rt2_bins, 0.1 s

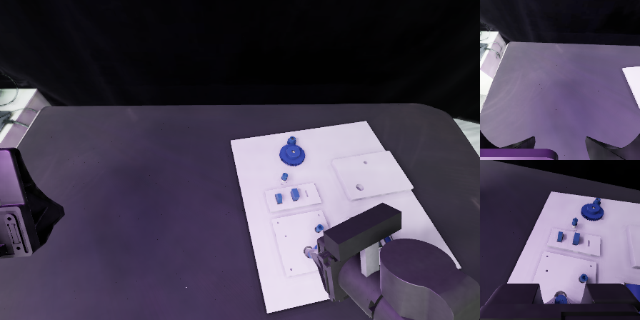R 291 -145 49, 75 27 -61, 34 -94 0, 12. L 332 256 214, 74 2 -68, 1 -100 -2, 73. Camera 215 6 491, 55 -5 -84, -8 -100 1

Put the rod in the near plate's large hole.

0 130 128 130 128 127 127 255 128 128 128 128 128 128 0
